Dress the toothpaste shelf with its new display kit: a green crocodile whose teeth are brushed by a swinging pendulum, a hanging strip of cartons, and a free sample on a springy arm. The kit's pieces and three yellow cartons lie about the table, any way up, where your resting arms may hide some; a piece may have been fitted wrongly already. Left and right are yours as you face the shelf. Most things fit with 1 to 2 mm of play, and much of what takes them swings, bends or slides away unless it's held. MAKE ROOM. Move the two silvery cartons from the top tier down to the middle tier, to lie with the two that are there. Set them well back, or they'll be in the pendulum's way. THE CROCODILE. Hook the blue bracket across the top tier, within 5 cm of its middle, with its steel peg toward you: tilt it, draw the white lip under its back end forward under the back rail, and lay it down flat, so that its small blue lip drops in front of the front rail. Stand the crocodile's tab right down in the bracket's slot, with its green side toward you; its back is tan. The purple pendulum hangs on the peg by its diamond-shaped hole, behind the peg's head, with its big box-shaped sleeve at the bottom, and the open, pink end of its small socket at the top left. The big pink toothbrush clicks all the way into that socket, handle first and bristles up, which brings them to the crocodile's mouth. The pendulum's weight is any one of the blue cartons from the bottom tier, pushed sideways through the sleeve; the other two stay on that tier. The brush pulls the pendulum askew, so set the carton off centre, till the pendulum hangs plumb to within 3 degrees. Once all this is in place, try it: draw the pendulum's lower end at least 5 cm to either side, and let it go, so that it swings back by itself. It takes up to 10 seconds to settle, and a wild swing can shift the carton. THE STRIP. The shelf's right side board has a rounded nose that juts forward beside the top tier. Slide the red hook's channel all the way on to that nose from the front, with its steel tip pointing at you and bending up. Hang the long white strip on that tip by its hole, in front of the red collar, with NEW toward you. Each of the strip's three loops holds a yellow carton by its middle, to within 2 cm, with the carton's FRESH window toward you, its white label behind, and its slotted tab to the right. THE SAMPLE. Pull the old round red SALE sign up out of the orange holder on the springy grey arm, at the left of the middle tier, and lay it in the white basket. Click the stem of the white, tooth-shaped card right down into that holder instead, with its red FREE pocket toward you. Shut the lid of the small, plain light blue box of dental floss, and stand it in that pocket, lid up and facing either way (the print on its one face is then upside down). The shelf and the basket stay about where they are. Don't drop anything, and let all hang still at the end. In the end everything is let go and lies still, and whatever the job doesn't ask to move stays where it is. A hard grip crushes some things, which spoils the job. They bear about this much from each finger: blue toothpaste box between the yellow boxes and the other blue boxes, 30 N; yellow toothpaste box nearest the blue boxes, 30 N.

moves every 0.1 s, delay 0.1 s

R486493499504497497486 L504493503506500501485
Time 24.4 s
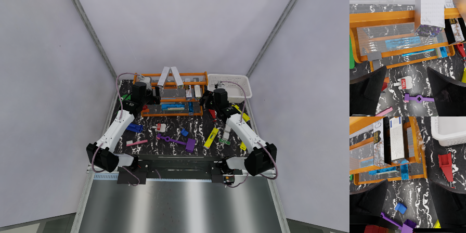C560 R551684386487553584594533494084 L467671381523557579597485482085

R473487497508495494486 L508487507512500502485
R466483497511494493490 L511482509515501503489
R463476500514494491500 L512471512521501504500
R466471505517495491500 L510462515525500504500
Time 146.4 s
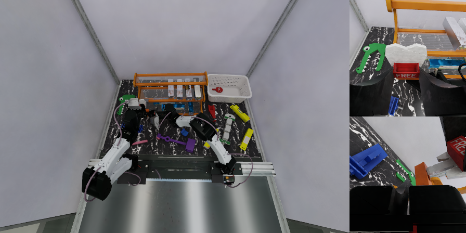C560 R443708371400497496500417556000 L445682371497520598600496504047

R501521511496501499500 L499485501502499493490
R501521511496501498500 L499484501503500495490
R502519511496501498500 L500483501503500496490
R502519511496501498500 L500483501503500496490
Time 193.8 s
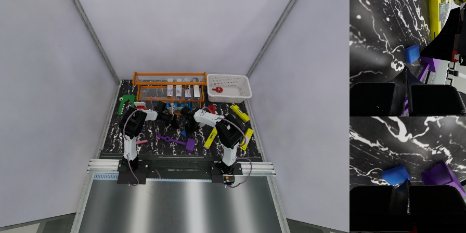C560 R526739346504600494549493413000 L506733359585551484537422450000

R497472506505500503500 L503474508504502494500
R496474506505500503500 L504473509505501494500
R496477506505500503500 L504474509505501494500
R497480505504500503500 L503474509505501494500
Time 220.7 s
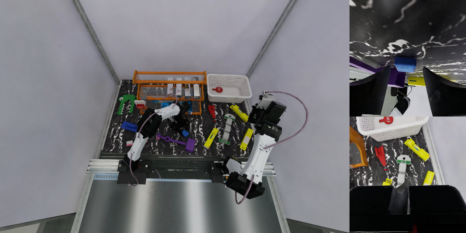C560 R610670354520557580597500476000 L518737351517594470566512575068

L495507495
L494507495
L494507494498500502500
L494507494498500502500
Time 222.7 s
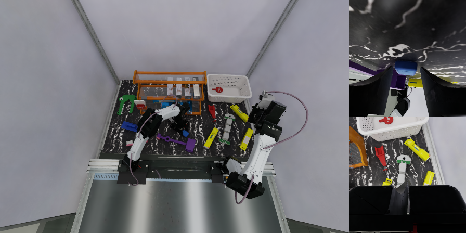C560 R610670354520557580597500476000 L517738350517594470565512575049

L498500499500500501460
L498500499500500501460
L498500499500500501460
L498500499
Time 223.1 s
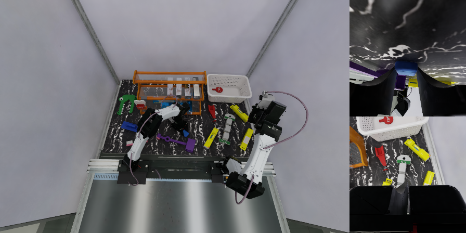C560 R610670354520557580597500476000 L517739350517594469565512575040

L498500499
L498500499
L498500499
L498500499
L498500499
L498500499
L498500499
L495479499501500502490
L491458499503501503490
L479445500509504506490
L472432504517507506490
L468424508524511505490
L463426507526513506490
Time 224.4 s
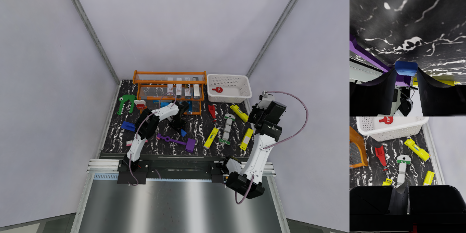C560 R610670354520557580597500476000 L512730350510596475566513574040

L457437504525514509490
L453446503524514511490
L449451505524513512490
L447450508525513511490
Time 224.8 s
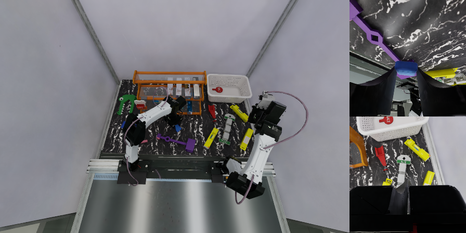C560 R610670354520557580597500476000 L501712350502600498573500568040

L447449510526513511490
L447448511526514511490
L447449512526514511490
L446451513526513512490
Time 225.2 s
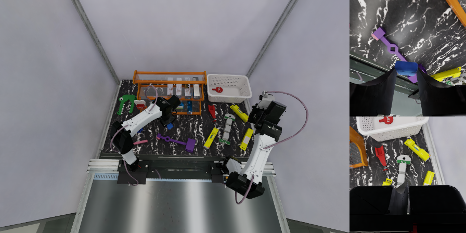C560 R610670354520557580597500476000 L488699350495598520581492558040

L447453515527512512490
L450455517528512512490
L455459519528513512490
L460461523529513511490
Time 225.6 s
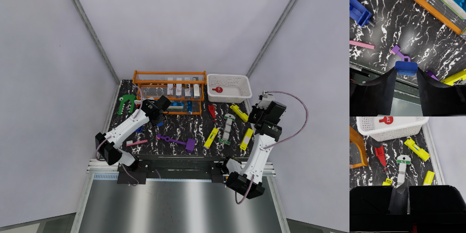C560 R610670354520557580597500476000 L473689349489591541588490546040

L465464526530512511490
L469466528531512511490
L472466529532512510490
L474465530532512510490
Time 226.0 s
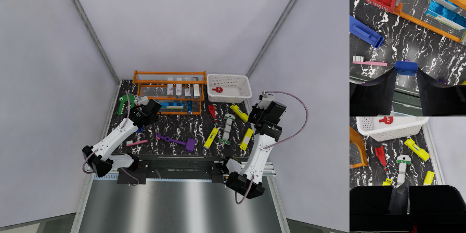C560 R610670354520557580597500476000 L462685351487579560594491532040

L474461531533512509490
L475459531534512509490
L476457530534512509490
L478455529534513509490
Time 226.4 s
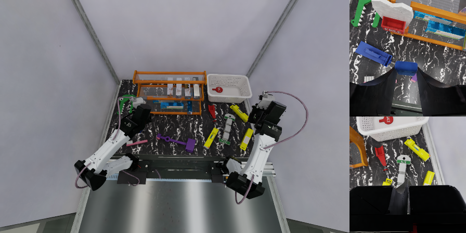C560 R610670354520557580597500476000 L453683354488562578598494520040

L482454528534514509490
L485454527533515508490
L493456523527513506490
L499457524525512504490
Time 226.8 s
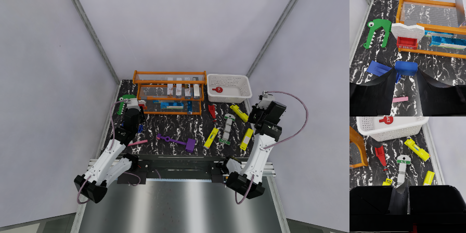C560 R610670354520557580597500476000 L444682359490544589599500511040

L504458524523511503490
L504464521520509502490
L503468518517507501490
L504470517514505500490
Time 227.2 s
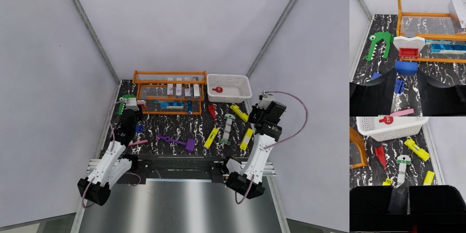C560 R610670354520557580597500476000 L443680363495534594600502505040

L504474516512504499490
L503477515511503499490
L502478514510503499490
L501478512510502500490
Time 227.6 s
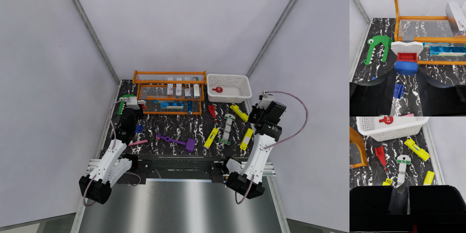C560 R610670354520557580597500476000 L443680366497533595600502503040

L501474511511502499490
L501473509511502499490
L501473508511502499490
L501473508511502499490
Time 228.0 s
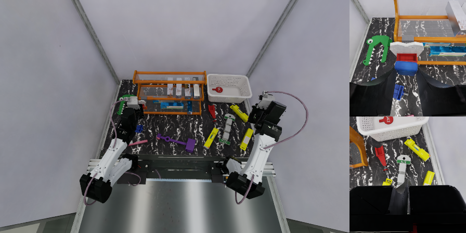C560 R610670354520557580597500476000 L444681367497533594600503502040

L501473507511502499490
L501473507510502500490
L500473507510502500490
L500473507510502500490
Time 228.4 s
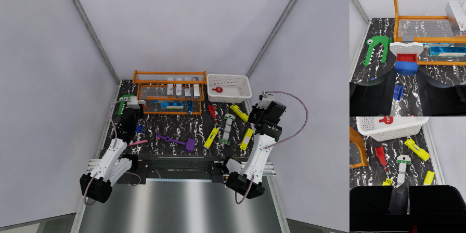C560 R610670354520557580597500476000 L444681367497532595600503502040

L500473507510502499490
L501473507510502499490
L501473507510502499490
L501473507510502499490
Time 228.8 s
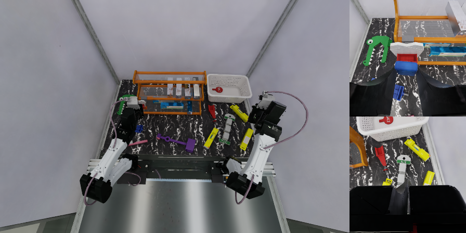C560 R610670354520557580597500476000 L443681367497532595600503502040

L501473507510502499490
L501473507510502499490
L501473507510501499490
L501473507510501499490
L501474506510501499490
L501475506509501500490
L500476506509501500490
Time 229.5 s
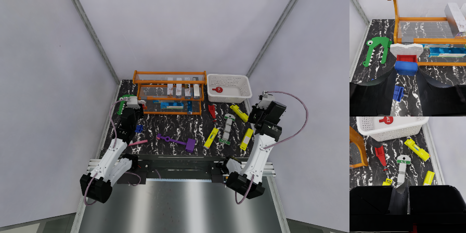C560 R610670354520557580597500476000 L444680367498531595600502502040

L500476506509501500490
L501477505509501499490
L501477505508501499490
L501478505508501499490
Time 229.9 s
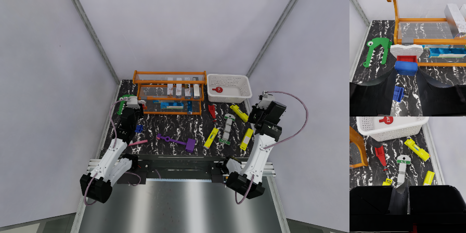C560 R610670354520557580597500476000 L444680367498530595600503502040

L501478505508501499490
L500478505508501499490
L500478505508501499490
L501478505508501499490
L501478505508501499490
L501478505508501499490
L501478505508501499490
L501478505508501499490
L501478505508501499490
L501479504507501499490
L500482503506501500490
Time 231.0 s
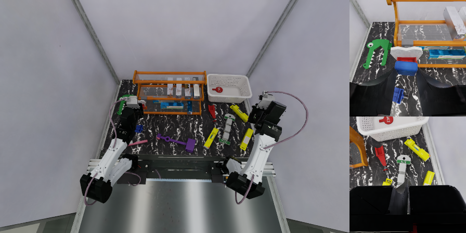C560 R610670354520557580597500476000 L444679368498528596600502501040

L500485502505501500490
L500487502504500500490
L500488501503500499490
L500489501
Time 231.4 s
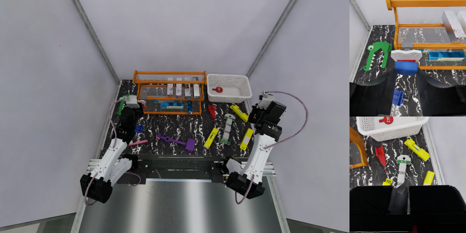C560 R610670354520557580597500476000 L444677368498526597600502501040

L500489500
L500490501
L500490501
L500490501
L500490501
L500490501
L500490500
L500493500
L500497500
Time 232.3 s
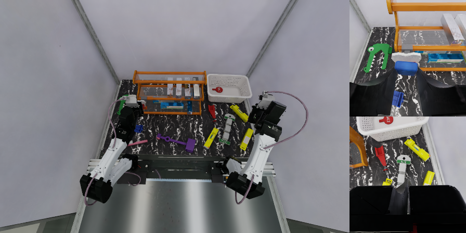C560 R610670354520557580597500476000 L444675368499524597600502501040

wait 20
L500500503500498500490
L499499506500495499490
L499499506500495499490
L499500508500494499490
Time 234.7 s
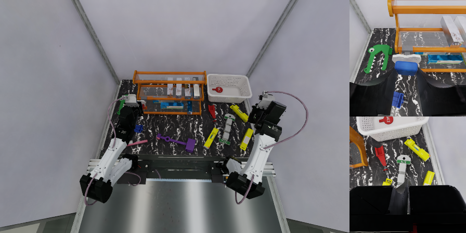C560 R610670354520557580597500476000 L443674369498524597600502502040

L501501508500494498490
L502500510500493498490
L502500511500493498490
L500500508500494498490
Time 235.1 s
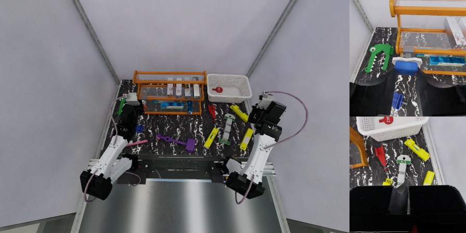C560 R610670354520557580597500476000 L444675371494525597600501506040

L499500505501495498490
L499499502501496499490
L500499502501497499490
hold
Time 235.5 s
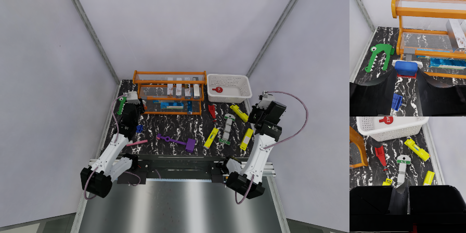C560 R610670354520557580597500476000 L444674373491525596600501509040

L502500501
L502501501
L502501501
L502501501
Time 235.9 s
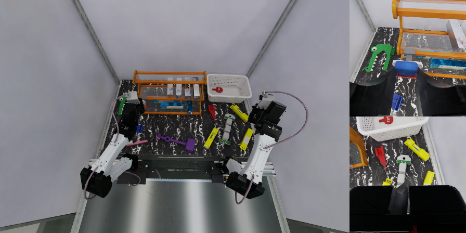C560 R610670354520557580597500476000 L443674373491525596600501510040

L501501501
L501501501
L501501501
L501501501
L502501501
L502501501
L501502501
L500502501
L500502501
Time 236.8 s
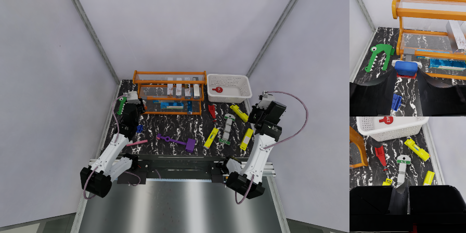C560 R610670354520557580597500476000 L444674373490524596599500510040

L500502501
L500502501
L500502501
L500502501
L500502501
L500502501
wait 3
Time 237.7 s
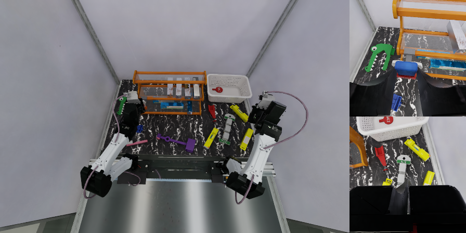C560 R610670354520557580597500476000 L444674373489525596599500511040

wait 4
L498503501
L496505501501499500490
L497507502
L497511501
L497518501
L497522500
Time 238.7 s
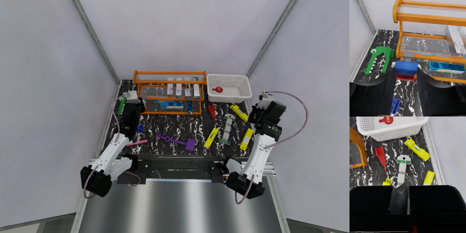C560 R610670354520557580597500476000 L444673374490521597599499511040

L497524500497500501490
L498523500
L497521500
L497520500
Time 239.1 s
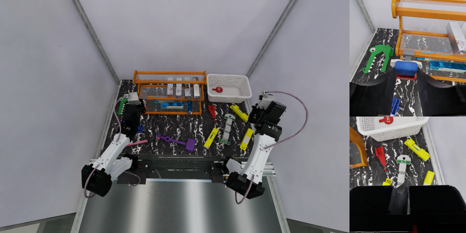C560 R610670354520557580597500476000 L444677374490522597599499511040

L497520499
L497521499497500501490
L497521499497500501490
L497518499497500501490
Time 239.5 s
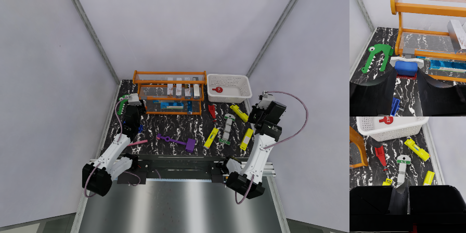C560 R610670354520557580597500476000 L444679374490522597599499511040

L497515498497500501490
L497513498497500501490
L497513498497500501490
L497513498497500501490
L497513498497500501490
L497513498497500501490
L497513498497500501490
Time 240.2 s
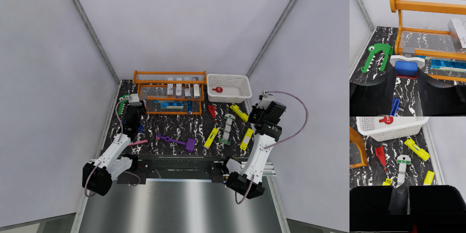C560 R610670354520557580597500476000 L444680374490522597599499511040

L497512498
L497508499
L499504499
L500503499
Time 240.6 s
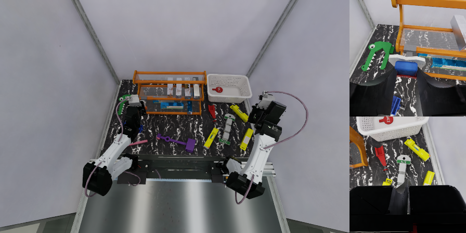C560 R610670354520557580597500476000 L444682374489523597599500512040

L500504499
L500504499
L500504499
L500504499
L500504499
L500504499
L500504499
L499503499
L499502500
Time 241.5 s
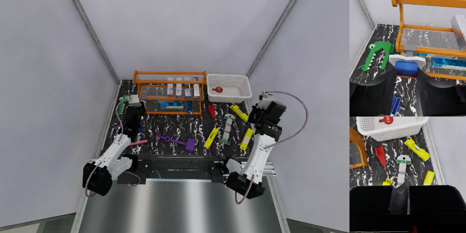C560 R610670354520557580597500476000 L443683374489524596599500512040

hold
hold
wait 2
L500501499499500500520
L500501499499500500520
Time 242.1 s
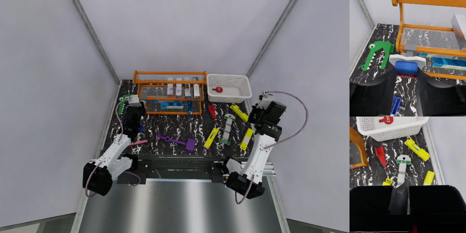C560 R610670354520557580597500476000 L443683374489524596599500511040

L500501499499500500520
hold
hold
hold
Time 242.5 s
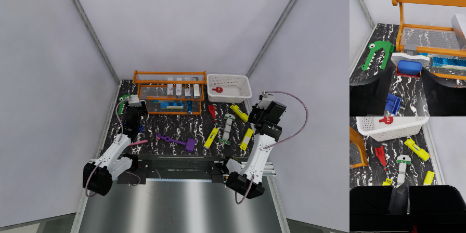C560 R610670354520557580597500476000 L443683374489524596599500512059

hold
hold
L501498501
L502499486499500500500
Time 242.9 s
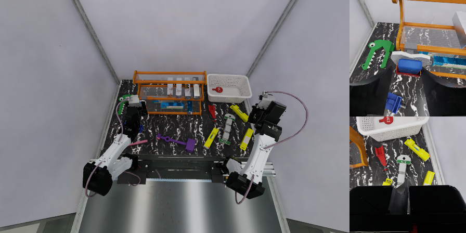C560 R610670354520557580597500476000 L443684374489525596599500512059

L503501471497499501500
L503501472
L502497470498500501500
L497498472496499501500
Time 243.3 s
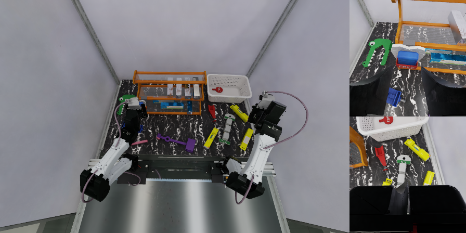C560 R610670354520557580597500476000 L444681368491525596600500510059

L489483481496500502500
L482461490499502501500
L481452513500503500500
L483454530500505501500
